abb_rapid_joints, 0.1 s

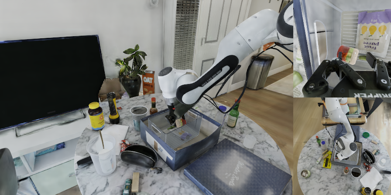R joints -23 54 31 -89 -56 122 45, 661 -45 51, -7 -33 -94, 17 92 -34, 65. Camera 252 595 587, 65 -61 -45, -69 -72 -2
MoveAbsJ [-23.2,54.2,30.8,-89.4,-55.8,122.1,44.8], vmax, fine, tool0;
g_MoveTo 65.1;

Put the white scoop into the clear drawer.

MoveAbsJ [-23.4,53.8,30.9,-89.8,-55.6,122.1,44.7], vmax, fine, tool0;
g_MoveTo 65.0;
